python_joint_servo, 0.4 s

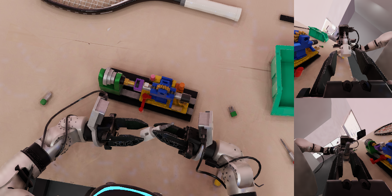R joints -19 -35 17 -3 62 25 59, 239 -10 144, 12 97 21, 85 1 -53, 15. L joints -21 50 -36 0 -76 3 -59, 229 28 130, 16 -96 24, -85 0 53, 44. Camera 81 -19 936, 27 6 -96, 22 -98 0
right.servo_j([-0.333, -0.607, 0.289, -0.051, 1.086, 0.431, 1.032])
right.gripper.move(0.015)
left.servo_j([-0.367, 0.864, -0.630, -0.007, -1.331, 0.061, -1.028])
left.gripper.move(0.044)

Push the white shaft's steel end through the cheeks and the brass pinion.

right.gripper.move(0.000)
left.servo_j([-0.378, 0.829, -0.644, -0.035, -1.310, 0.053, -0.965])
